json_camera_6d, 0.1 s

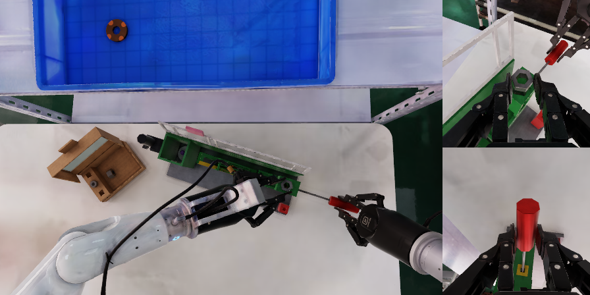R 294 138 739, -23 -18 96, -28 95 11, 22. L 139 88 673, 85 -20 49, 35 90 -25, 25. Camera 870, -11 -10 -99
{"right": {"position": [0.294, 0.138, 0.739], "rotation": [0.930, 0.244, 0.274, -0.282, 0.953, 0.109], "gripper": 0.022}, "left": {"position": [0.139, 0.088, 0.673], "rotation": [0.394, -0.381, -0.837, 0.349, 0.904, -0.247], "gripper": 0.025}}

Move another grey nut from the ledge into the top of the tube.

{"right": {"position": [0.294, 0.138, 0.739], "rotation": [0.930, 0.243, 0.275, -0.282, 0.953, 0.110], "gripper": 0.000}, "left": {"position": [0.141, 0.087, 0.674], "rotation": [0.393, -0.381, -0.837, 0.351, 0.904, -0.246], "gripper": 0.014}}
